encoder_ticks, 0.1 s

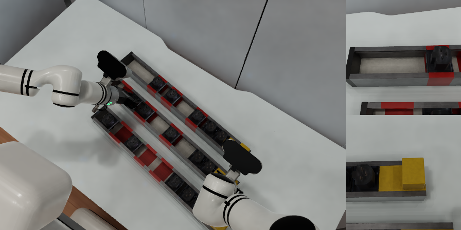R joints 71 76 -4 92 48 -42 -74, 388 -223 68, 34 -5 -94, -14 -99 0, 32. L joints -40 -92 140 84 -29 -56 -63, 443 172 66, 50 -6 -86, -13 -99 -1, 31. Camera 135 -207 990, 33 24 -91, 58 -81 0
2857,2913,2007,3096,2596,1575,1209,32,1589,1004,3638,3002,1714,1412,1333,31

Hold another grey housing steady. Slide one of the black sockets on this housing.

2857,2912,2007,3096,2596,1576,1208,19,1584,1019,3630,3027,1697,1399,1336,45
